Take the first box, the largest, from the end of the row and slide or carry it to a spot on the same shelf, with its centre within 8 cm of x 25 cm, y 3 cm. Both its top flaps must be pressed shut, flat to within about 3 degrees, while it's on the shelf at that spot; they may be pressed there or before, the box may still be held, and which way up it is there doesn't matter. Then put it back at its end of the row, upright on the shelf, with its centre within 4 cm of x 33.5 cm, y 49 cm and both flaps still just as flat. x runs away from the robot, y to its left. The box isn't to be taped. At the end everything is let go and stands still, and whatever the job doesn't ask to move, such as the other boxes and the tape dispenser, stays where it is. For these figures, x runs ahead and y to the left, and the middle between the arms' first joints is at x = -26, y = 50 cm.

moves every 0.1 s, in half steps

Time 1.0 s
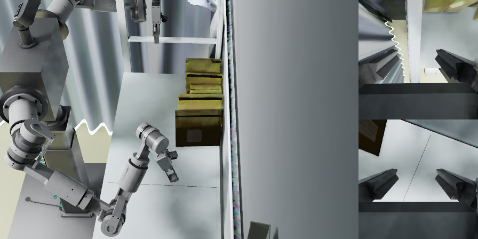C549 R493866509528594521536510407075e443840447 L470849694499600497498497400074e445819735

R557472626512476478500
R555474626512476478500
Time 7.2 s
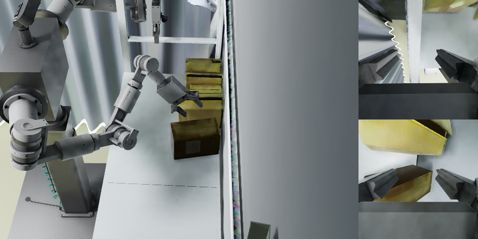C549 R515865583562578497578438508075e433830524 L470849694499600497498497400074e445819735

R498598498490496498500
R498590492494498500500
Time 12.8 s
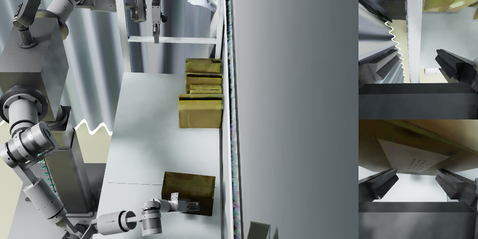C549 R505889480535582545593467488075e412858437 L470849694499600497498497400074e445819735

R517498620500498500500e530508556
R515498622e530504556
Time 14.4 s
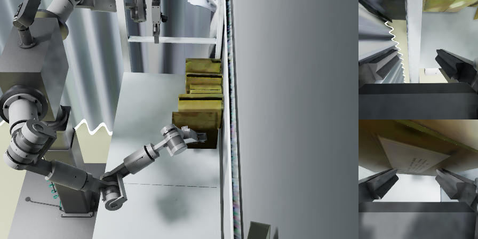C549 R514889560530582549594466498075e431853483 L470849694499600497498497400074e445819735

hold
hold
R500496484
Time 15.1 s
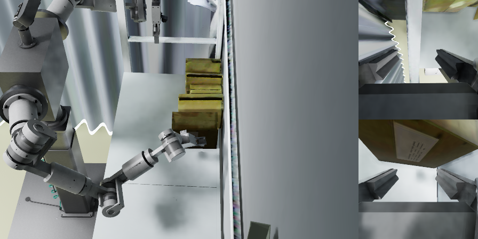C549 R513883549531582549594465499075e431854476 L470849694499600497498497400074e445819735

R480464444
R486474460
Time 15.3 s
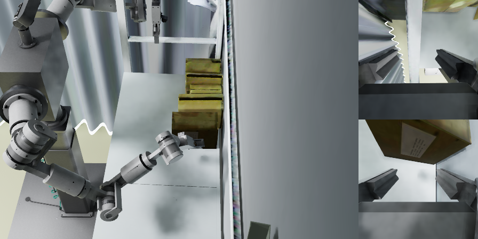C549 R511880544531582549594465499075e431854473 L470849694499600497498497400074e445819735

R492482474
R496494488
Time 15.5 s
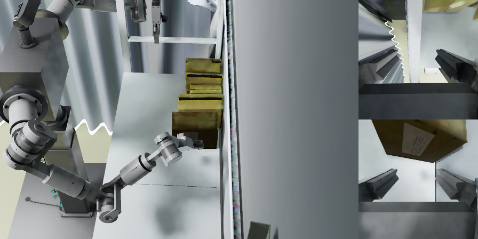C549 R510878542531582549594465499075e432854471 L470849694499600497498497400074e445819735

hold
hold
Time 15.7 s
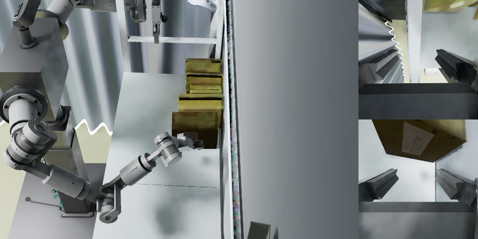C549 R510878541531582549594465499075e432854471 L470849694499600497498497400074e445819735

hold
hold
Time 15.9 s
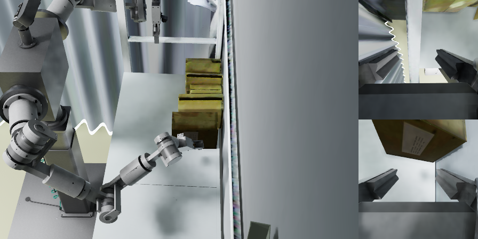C549 R510878541531582549594465499075e432854471 L470849694499600497498497400074e445819735

hold
hold
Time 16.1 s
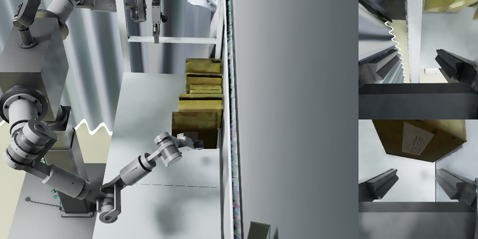C549 R510878541531582549594465499075e432854471 L470849694499600497498497400074e445819735

hold
hold
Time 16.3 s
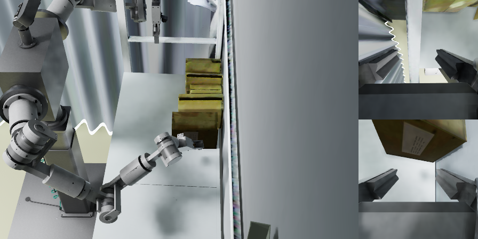C549 R510878541531582549594465499075e432854471 L470849694499600497498497400074e445819735

hold
hold
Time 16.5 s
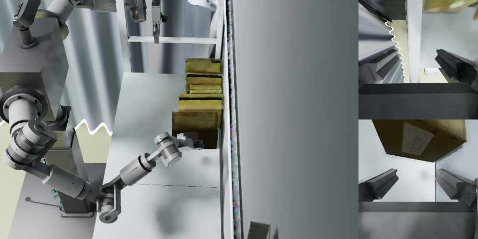C549 R510878541531582549594465499075e432854471 L470849694499600497498497400074e445819735

hold
hold
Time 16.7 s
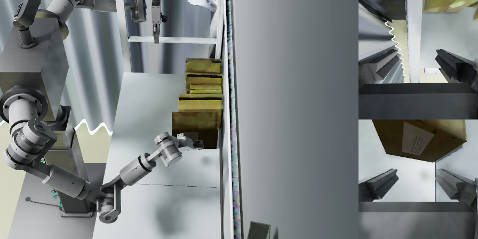C549 R510878541531582549594465499075e432854471 L470849694499600497498497400074e445819735

done
